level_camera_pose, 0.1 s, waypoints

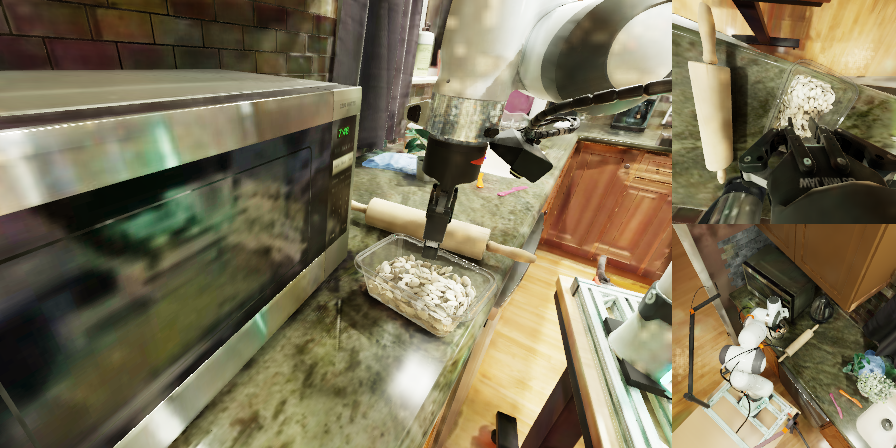R 164 252 427, -1 100 0, -37 0 -93, 34. Camera 567, 3 46 89, 100 -7 0
R541563357499600500463500407034

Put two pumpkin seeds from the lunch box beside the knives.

R540564357500600500462500408034
